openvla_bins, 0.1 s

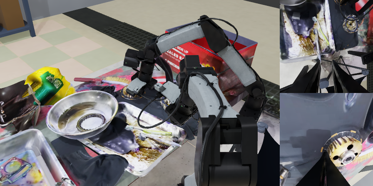R 6 2 1254, -16 72 68, -83 -47 30, 1. L 118 81 874, -14 47 87, 72 -55 42, 30. Camera 741, 0 -82 -57

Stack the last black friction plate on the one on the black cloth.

127 128 128 128 128 128 42 128 129 128 127 128 128 79
